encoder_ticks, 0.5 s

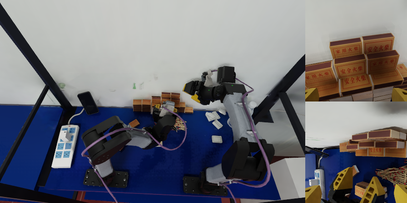R joints -2 85 78 -51 -42 20, 356 -131 250, 42 65 -63, 2 -70 -71, 67. L joints -54 97 37 41 -44 -9, 334 -32 143, 96 -13 -23, -15 -99 -7, 66. Camera -133 26 881, 56 2 -83, 7 -100 3
2028,3020,2938,1471,1573,2279,67,1435,3151,2471,2509,1543,1943,66

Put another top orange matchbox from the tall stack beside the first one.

2028,3020,2938,1471,1573,2279,66,1473,3192,2484,2659,1543,1974,67
